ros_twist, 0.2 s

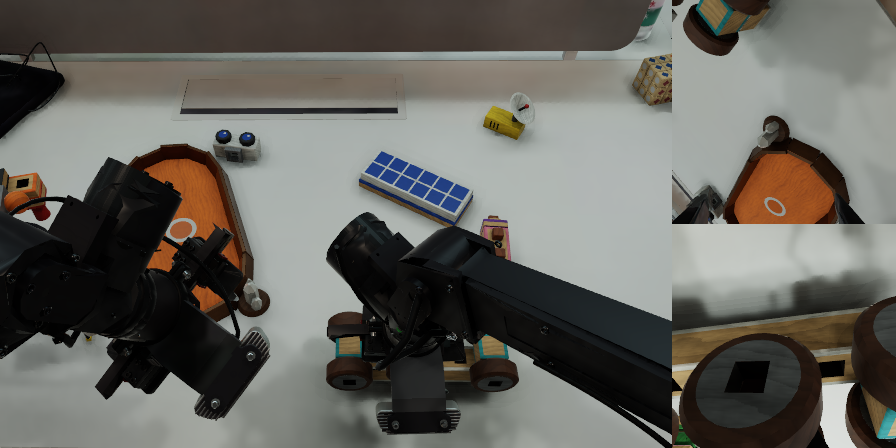R 308 -69 77, 29 -2 -96, 2 100 -2, 31. L 282 135 181, 35 -28 -89, -65 62 -44, 62. Camera -1 3 698, 61 1 -79, 0 -100 -2

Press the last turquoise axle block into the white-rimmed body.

right_twist: {linear: {x: -0.001, y: 0.004, z: 0.027}, angular: {x: 0.00, y: 0.03, z: -0.01}}
right_gripper: {position: 0.018}
left_twist: {linear: {x: 0.000, y: 0.000, z: 0.000}, angular: {x: 0.00, y: 0.00, z: 0.00}}
left_gripper: {position: 0.062}
